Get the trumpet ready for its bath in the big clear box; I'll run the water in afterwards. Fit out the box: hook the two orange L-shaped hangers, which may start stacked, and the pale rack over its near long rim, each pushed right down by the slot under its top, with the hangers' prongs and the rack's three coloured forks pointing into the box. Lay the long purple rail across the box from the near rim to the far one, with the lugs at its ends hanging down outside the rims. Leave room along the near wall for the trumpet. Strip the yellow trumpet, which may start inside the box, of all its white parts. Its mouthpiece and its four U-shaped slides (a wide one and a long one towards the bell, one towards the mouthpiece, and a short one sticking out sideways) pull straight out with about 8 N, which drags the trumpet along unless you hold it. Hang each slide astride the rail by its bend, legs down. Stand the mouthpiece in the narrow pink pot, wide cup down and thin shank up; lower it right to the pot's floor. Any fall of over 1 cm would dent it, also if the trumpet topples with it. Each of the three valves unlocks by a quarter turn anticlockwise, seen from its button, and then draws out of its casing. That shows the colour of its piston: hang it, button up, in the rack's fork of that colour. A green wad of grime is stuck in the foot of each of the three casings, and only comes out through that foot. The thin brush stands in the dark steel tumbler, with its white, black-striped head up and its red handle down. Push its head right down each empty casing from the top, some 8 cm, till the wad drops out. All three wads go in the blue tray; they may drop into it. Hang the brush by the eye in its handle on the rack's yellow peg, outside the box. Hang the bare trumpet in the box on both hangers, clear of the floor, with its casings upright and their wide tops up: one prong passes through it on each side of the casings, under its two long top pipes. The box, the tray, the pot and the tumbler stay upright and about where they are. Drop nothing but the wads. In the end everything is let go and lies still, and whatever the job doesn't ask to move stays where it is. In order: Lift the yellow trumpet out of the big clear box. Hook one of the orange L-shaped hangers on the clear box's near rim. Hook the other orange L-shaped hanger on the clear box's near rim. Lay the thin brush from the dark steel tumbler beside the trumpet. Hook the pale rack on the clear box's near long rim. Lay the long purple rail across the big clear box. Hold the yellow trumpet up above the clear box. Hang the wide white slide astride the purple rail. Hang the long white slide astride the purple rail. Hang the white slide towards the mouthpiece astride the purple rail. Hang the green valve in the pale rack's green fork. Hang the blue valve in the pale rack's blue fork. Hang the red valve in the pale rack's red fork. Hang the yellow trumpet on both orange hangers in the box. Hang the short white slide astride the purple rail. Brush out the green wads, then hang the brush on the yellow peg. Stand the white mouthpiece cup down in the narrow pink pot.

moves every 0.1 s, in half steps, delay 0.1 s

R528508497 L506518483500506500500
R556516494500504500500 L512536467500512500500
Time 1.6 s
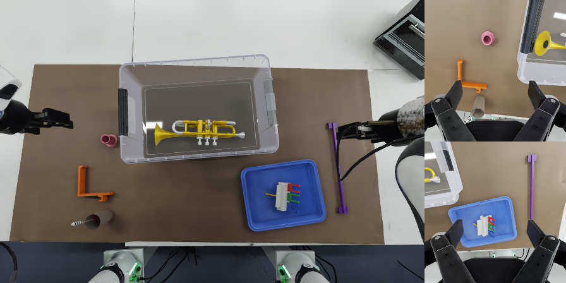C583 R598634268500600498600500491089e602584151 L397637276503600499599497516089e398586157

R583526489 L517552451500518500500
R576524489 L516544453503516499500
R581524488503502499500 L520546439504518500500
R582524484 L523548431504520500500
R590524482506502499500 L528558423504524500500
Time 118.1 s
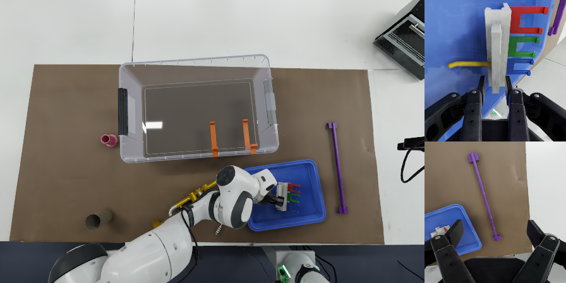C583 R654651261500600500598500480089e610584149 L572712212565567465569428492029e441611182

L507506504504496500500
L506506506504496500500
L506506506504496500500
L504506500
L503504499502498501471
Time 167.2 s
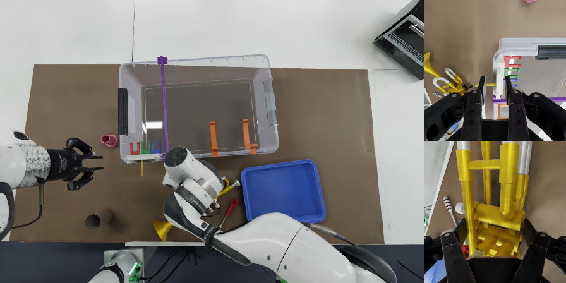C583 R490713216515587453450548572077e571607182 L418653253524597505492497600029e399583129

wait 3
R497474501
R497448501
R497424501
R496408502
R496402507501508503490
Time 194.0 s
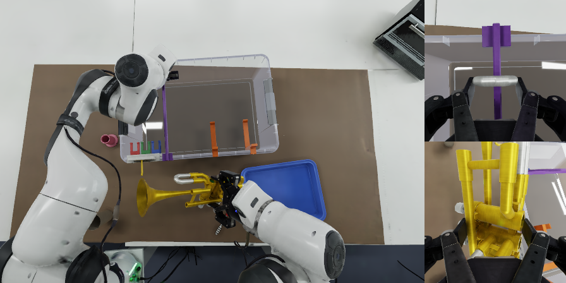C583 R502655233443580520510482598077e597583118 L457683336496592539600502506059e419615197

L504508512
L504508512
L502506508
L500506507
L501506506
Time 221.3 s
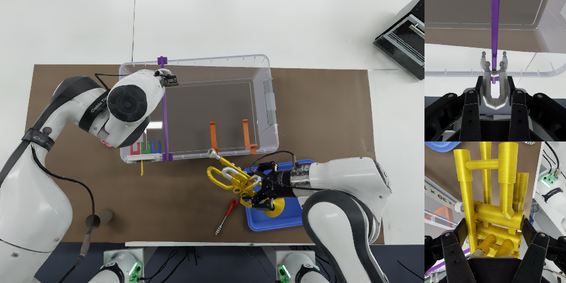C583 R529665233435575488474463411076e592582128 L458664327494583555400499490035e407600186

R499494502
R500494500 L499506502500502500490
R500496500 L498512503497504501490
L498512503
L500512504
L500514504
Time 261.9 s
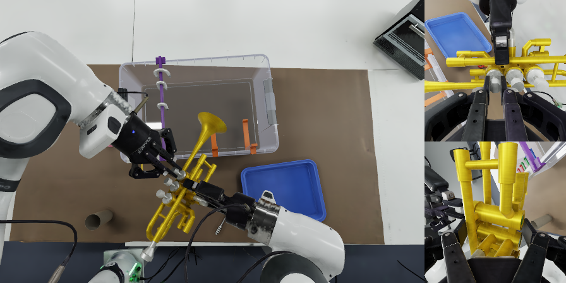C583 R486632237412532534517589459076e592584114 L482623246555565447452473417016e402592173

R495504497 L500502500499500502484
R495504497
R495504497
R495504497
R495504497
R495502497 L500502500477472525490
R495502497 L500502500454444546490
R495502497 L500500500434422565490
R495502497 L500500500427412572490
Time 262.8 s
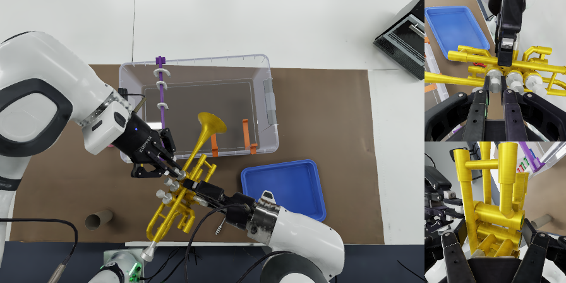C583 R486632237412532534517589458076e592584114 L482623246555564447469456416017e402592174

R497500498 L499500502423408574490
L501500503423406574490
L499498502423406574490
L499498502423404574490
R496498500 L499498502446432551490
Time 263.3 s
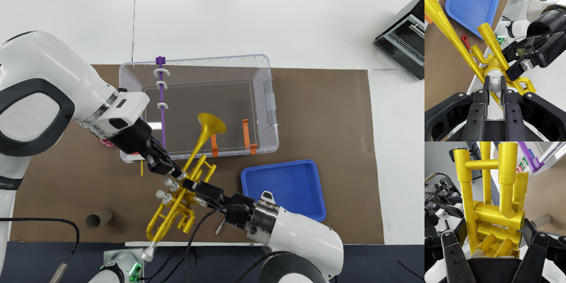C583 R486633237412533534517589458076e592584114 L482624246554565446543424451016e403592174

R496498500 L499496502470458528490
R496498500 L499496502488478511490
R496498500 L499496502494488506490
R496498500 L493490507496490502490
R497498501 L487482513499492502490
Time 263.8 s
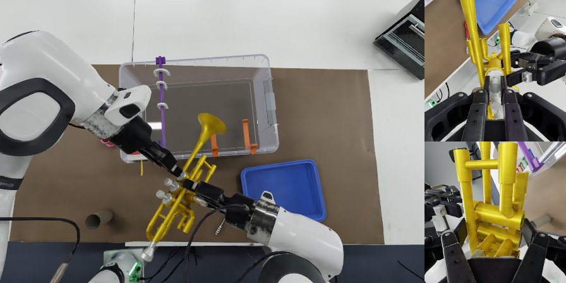C583 R486633237412533534517589458076e592584114 L482624246554565446564427476016e403593174

R497498501 L483476520500494500490
L479470525501494498490
L480470527
L480472527
L482472529
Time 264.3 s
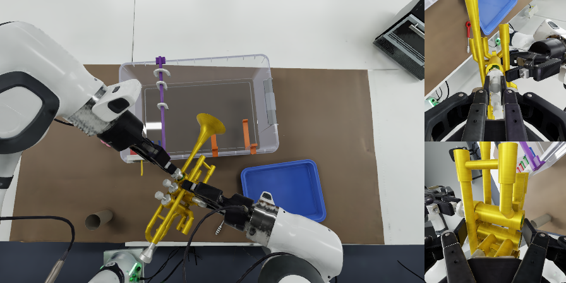C583 R486632236412533533517589458076e592584114 L479620248554565447565428477016e403593175

L480474530
L480474530
L483476527
L484480525
L490486520
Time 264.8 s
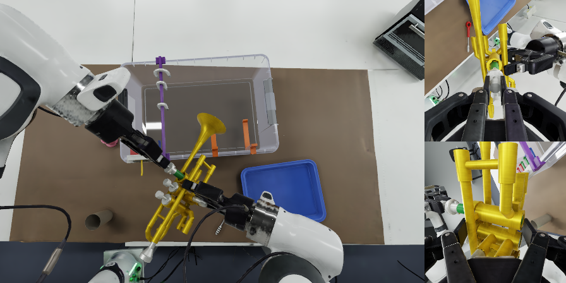C583 R486632237412532534517589458076e592584115 L475616252555564447564427478016e402596180

L488486518
L489486517
L488486518
L488486518
L491490518
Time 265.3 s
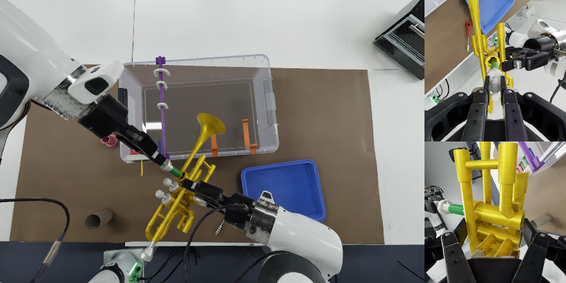C583 R486633237412533534517589458076e592584115 L474614253555564447564426478016e402597182

L493496515
L497498512
L499500509
L498500506
L498500506
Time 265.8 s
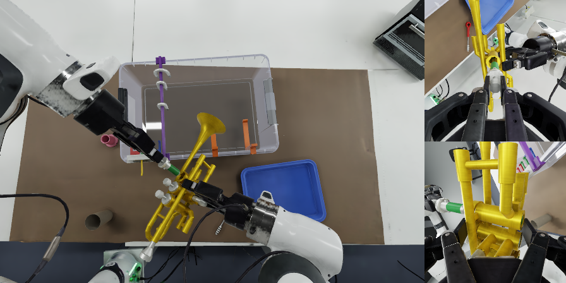C583 R486633237412532534517589458076e592584115 L473613254555564447564426478016e401598184

L498500506
L500500504
L502500504
L502502501
L502502501
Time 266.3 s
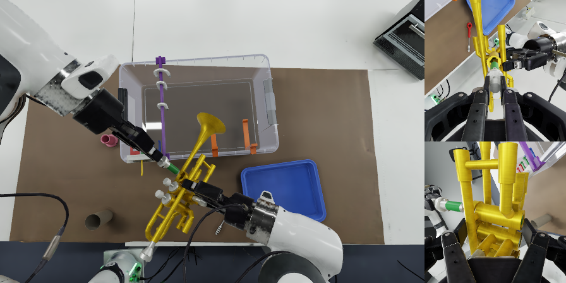C583 R486633237412532534517589458076e592584115 L473613255555564447565427478016e401599184

hold
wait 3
L478514516507492512490
L454530530512486522490
L452530533514484523490
L445536534518478528490
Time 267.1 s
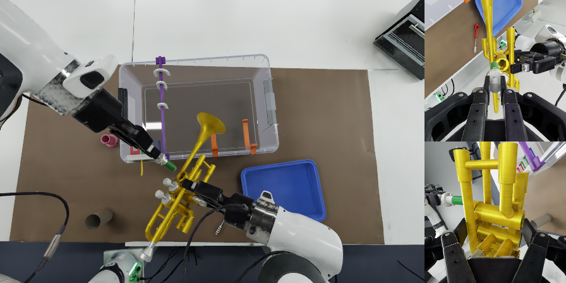C583 R486633237412533533517589458076e592584115 L470616257552569450570432478016e401599184

L439544532522474533490
L452534519519480526490
L451544506519478529490
L447558504521476535490
R503510514503486502490 L443578504522472540490
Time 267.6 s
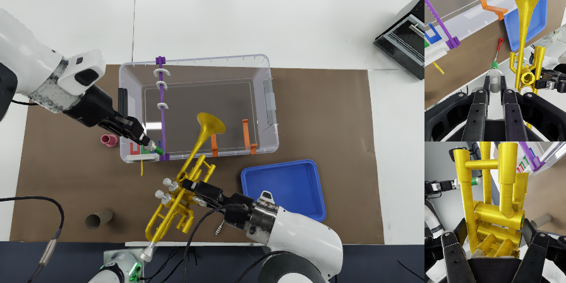C583 R486633237412533533517589458076e592584115 L461623266545582464582446481016e401596180

R506522528506474506490 L442588498523470541490
R507522530506474506490 L453568489517478532490
R508530546506470509490 L451572483518478531490
R506530554508468510490 L446578484519478534490
R500522548508468510490 L449574486517478530490
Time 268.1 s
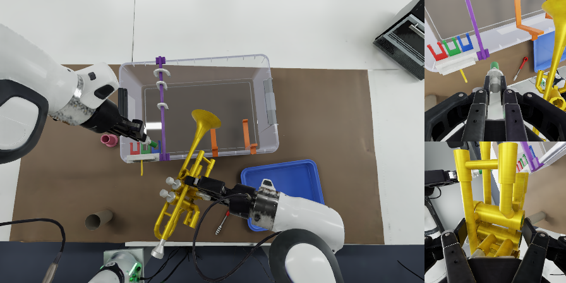C583 R487636239408531523521591463076e593583122 L455636270530593480594467488016e403590170

R500520548507468512490 L449582484517480530490
R499520547507468512490 L448586485518478528490
R497518541509468513490 L445590486519478529490
R498518539509468513490 L444590483518480528490
R498516537507470512490 L445584481516482527490
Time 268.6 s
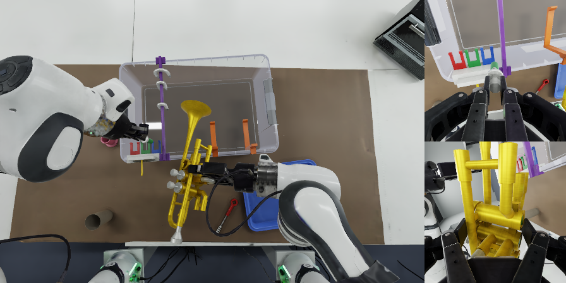C583 R489642247404526505524593473076e593583140 L449653272513599493599487498016e404587162

R497512531505474510490 L448572481514484523490
R495508526504476512490 L453560481511486519490
R495504518502480511490 L457548482511488516490
R495502511501484510490 L463534481509490513490
R498502511502484508490 L468520479506494509490
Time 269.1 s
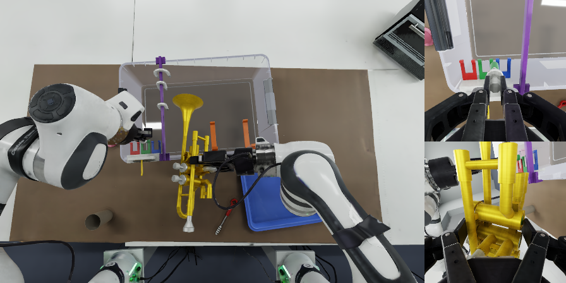C583 R489645252403524495525595479076e594584152 L445664273504600499600497504016e405586159

R498502511503482509490 L473508480506496506490
R498504511503480509490 L473502480504496505490
R499506513502480511490 L474500481504496505490
R500506514501480513490 L475500479504496505490
R500506514501480513490 L475500479504496505490
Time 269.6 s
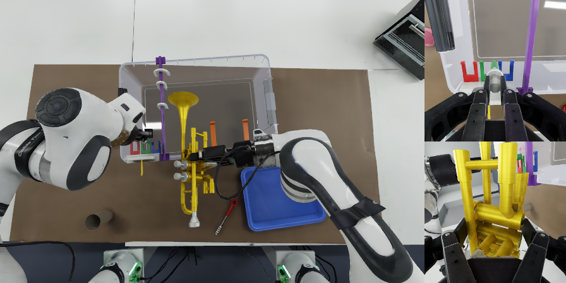C583 R489647255404524488525595483076e594586158 L444665273502600500600498505016e405586159

R500504512500482512490 L477502480
R498500506499488509490 L479504481
R497496501499490509490 L486506489
R497492493499492509490 L494508494
R498492489497492508490 L500506500
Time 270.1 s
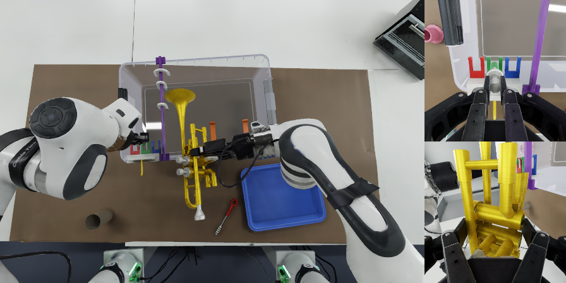C583 R489648258404522483525596486076e595589165 L441665270500600502600500507016e405585154

R498492489497494508490 L504504505
R498494489497494508490 L504502505
R498496492498496506490 L506500506
R498496496498498506490 L506500506
R497498501 L506500506
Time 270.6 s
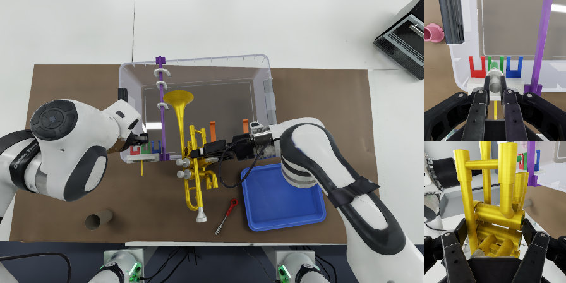C583 R489648256404520481523596486076e595589166 L441665270499600502600500507016e405585154

R496496502 L504500505
R496496502 L504500505
R496494502 L504500505
R497494501 L504500505
R497496501 L504500505
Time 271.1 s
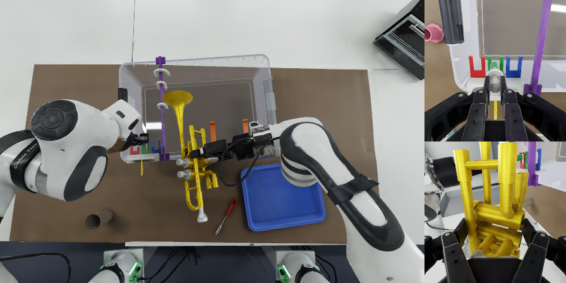C583 R489648256404519480522597486076e595589166 L441665270499600502600500507016e405585154

L504500505
L502502504
hold
hold
hold
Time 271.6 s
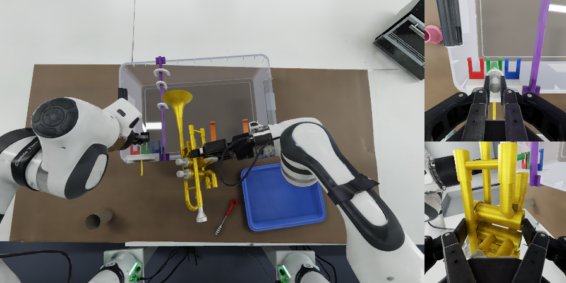C583 R489647257404518481521597485076e595589166 L441665271500600502600500507016e405585155

hold
L499498497
L498498496
L498498496
L498498496
L498498496
L496504495
L496510495498502499490
L494514494
L494514494
L497514493
L499512494
L500510496
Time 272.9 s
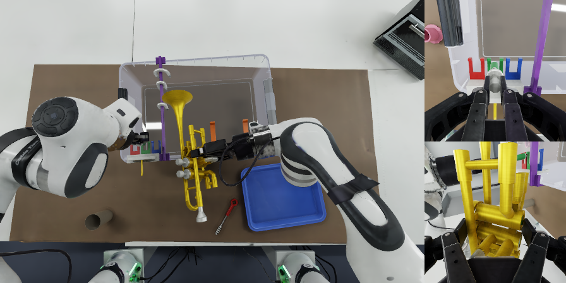C583 R489647256404518481521597485076e595589166 L441666271500600501600500507016e405585155

L499510497
L499510497
L499508497
L501506498
hold
hold
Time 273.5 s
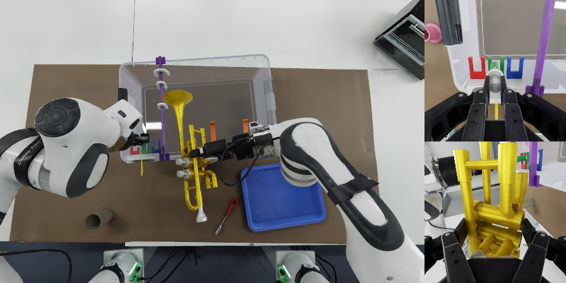C583 R489647257404518481521597485076e595589166 L440667270500600500600500506016e405585155

hold
hold
hold
hold
hold
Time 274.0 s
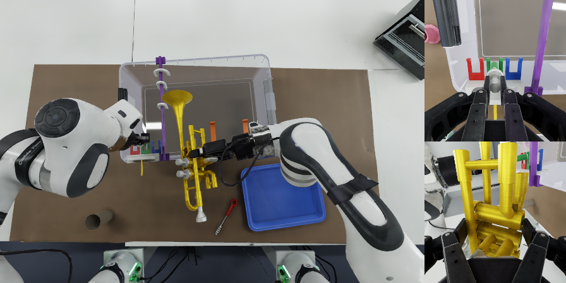C583 R489647256404518481521597485076e595589166 L441668271501600501600499506016e405585155

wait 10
L498504499
L498510499
L498512499
L500516500
L500518500
L501516503
L501518503
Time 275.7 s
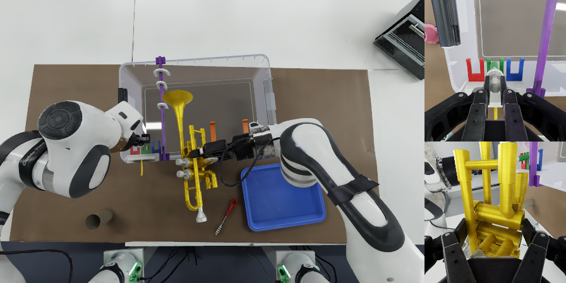C583 R489647256404518481521597486076e595589166 L441670270501600501600499506016e405585155

L501518503
L500522500
L500522500
L500522500
L501522503
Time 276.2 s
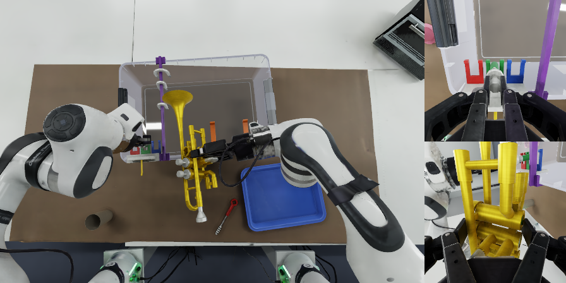C583 R489647256404518481521597486076e595589166 L441673270501600501600499506016e405585155

L501522503
L501520503
L501522503
L501524503
L502524504
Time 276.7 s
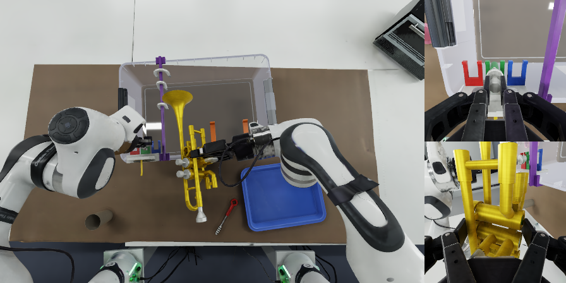C583 R489647256404518481521597486076e595589166 L441676269501600502600499506016e405585155

L502522504
L502524504
L503524507
L503526507
L503524507
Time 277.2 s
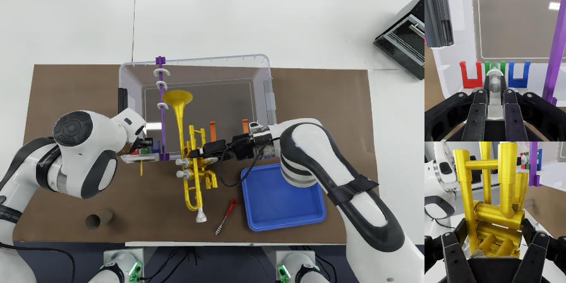C583 R489647256404519481521597486076e595589166 L440679269501600502600499506016e405585155

L503520507
L505516508
L505512508
L505512508
L505512508
L505512508
L505512508
L503510509
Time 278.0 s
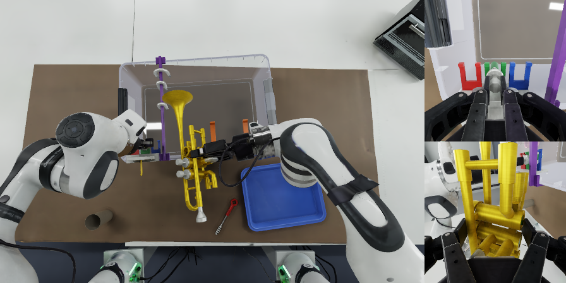C583 R489647256404519481521597486076e595589166 L440681269501600501600499506016e405585155

L503504509
L503500509
L502500508
L501500506
L500500504
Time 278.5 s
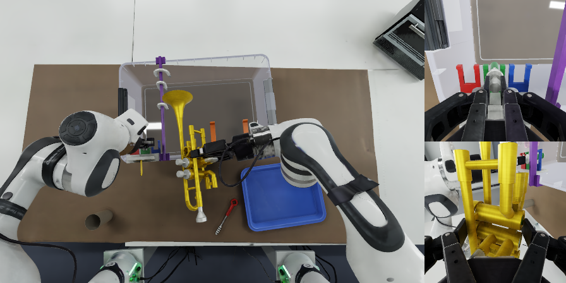C583 R489647256404519481521597486076e595589166 L441682269501600501600499506016e405586156

hold
hold
hold
hold
hold
L501500498500498500514
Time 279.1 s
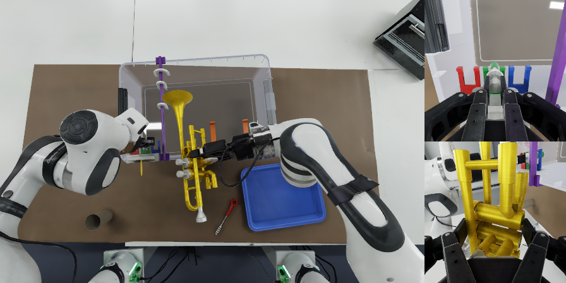C583 R489647256404519481521597486076e595589166 L441682270501600501600499505016e405586157

L501500498500498500513
L499500497500498500513
L499500497500498500506
hold
L498496499
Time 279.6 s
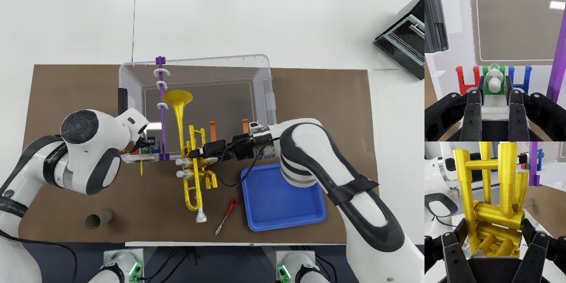C583 R489647256404518481521597486076e595589166 L441682270501600501600499506029e405586157

L498496499
L498496499
L498496499
L498496499
L499496497
L499468497
L499442497
L505418492502508497500
L511402483504516493500
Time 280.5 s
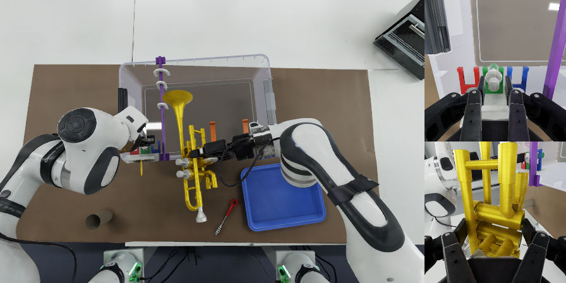C583 R489647256404518481521597486076e595589166 L441678271501600502600499506029e405586156

L522400474508530488500
L532404466511542483500
L535412461510548480500
L535418461511550479500
L533426460511552479500
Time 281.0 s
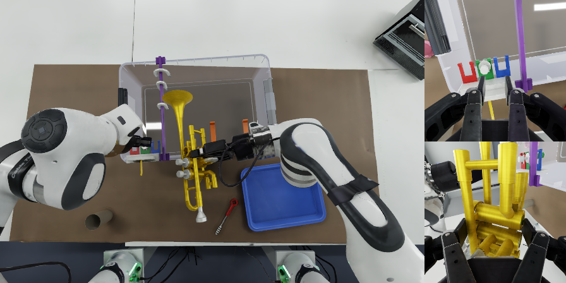C583 R489647256404518481521597486076e595589166 L446661270508599508599493488029e406584149

L530430460512552477500
L530436460512552477500
L533438460514552478500
L533442460514552478500
L536446459514552478500
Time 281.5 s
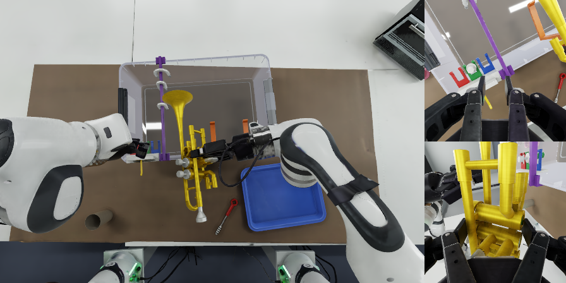C583 R489647256404518481521597486076e595589166 L452648267522597513590485458029e405583142

L536450459515552476500
L536452459515552476500
L538454460515552476500
L540456459515552476500
L542458461515554476500
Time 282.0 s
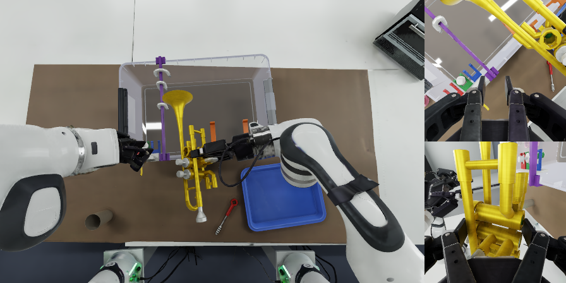C583 R489647256404518481521597486076e595589166 L459639263537592512571481433029e405583138

L547458461516554475500
L548460462516554475500
L552460464516552475500
L552462467515550476500
L550464470515546476500
